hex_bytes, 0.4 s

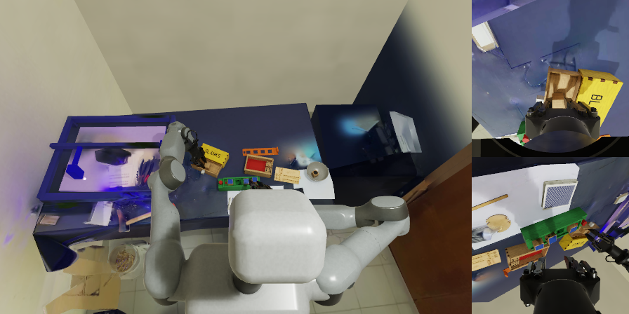R 80 1217 569, -38 55 75, -88 -47 -10, 44. L -174 1312 713, 32 94 -10, 27 1 96, 29. Camera 1347, 0 86 50, 100 1 0

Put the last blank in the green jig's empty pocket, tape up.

82085163E41C948CF37E97CE80A7947FB802804FFF
